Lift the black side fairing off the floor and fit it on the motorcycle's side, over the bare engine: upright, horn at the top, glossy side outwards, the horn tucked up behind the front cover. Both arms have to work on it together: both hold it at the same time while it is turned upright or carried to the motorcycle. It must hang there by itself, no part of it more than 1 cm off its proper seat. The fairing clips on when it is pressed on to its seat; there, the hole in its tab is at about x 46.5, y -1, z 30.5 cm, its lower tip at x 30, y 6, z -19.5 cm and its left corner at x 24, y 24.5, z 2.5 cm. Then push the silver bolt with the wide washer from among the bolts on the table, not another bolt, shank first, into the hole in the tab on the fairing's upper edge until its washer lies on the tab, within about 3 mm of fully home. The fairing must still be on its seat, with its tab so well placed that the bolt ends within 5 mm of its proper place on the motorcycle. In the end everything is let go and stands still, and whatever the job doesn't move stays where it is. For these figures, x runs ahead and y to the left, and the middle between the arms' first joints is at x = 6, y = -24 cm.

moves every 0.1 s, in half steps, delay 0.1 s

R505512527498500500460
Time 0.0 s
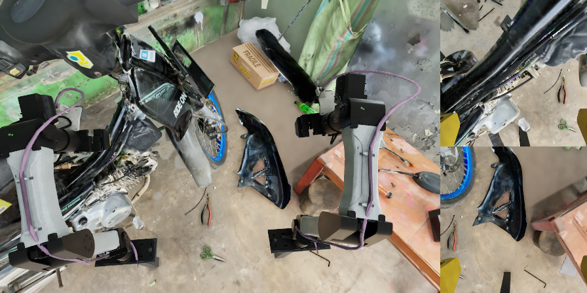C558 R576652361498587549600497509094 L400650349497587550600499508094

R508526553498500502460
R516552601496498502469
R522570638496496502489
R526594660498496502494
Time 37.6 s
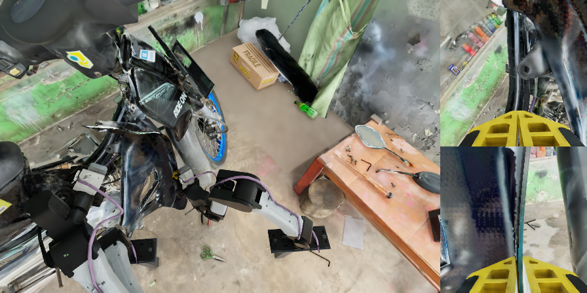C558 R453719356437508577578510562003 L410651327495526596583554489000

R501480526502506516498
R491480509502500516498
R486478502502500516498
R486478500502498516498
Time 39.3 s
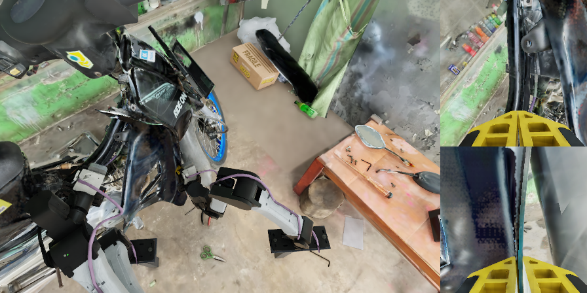C558 R455719360444508582582515555003 L410651327495526596583554489000

R496470465
R511470495
R521472512500508496498
R526484517499510494498
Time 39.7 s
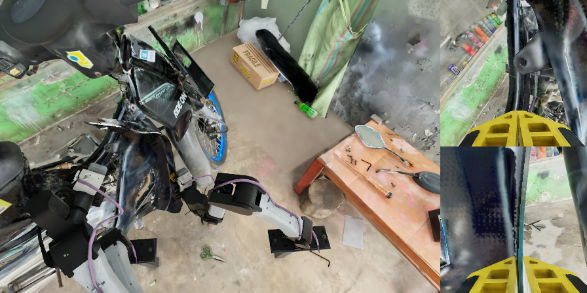C558 R450717352437506577577516562003 L410651327495526596583554489000

R526496517499510492498
R526498515499510490498
R526498515499510490498
R527498513499510490498
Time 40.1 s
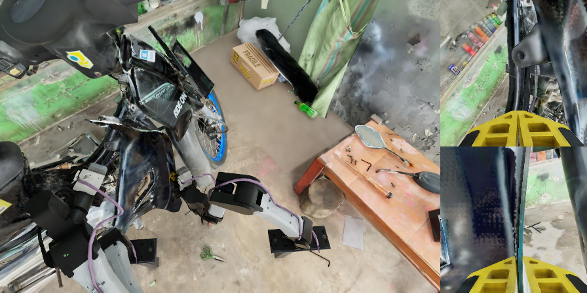C558 R450716353437506578577517561003 L410651327495526596583554489000

R523500513499508490498
R517504510499508492498
R511508505499504492498
R506512501499502494498
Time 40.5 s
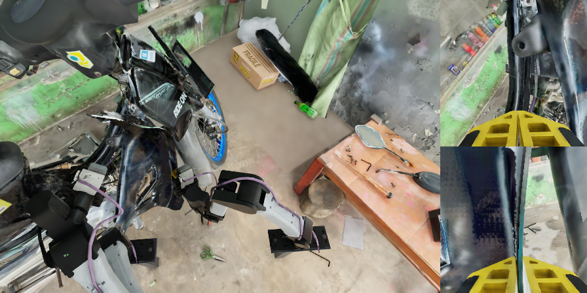C558 R453714354440506580579516559003 L410651327495526596583554489000

R502512498
R500506498
hold
hold
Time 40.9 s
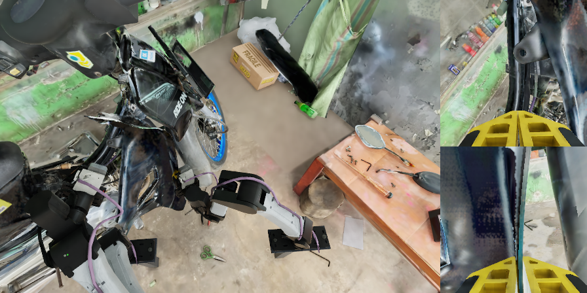C558 R453716354441509580580513558003 L410651327495526596583554489000

hold
R500498502
R499498506
R501498512
R500500518
R497500522498500504498
R495502522
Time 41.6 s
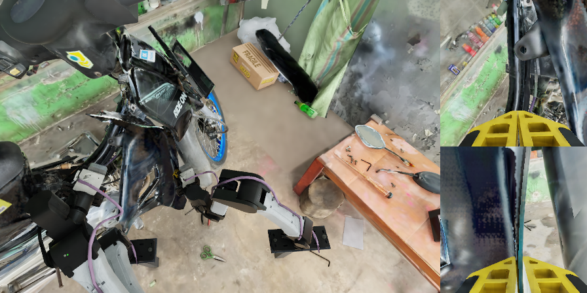C558 R455716357442509581581513557003 L410651327495526596583554489000

R493502521
R489504521
R490504519
R492504517
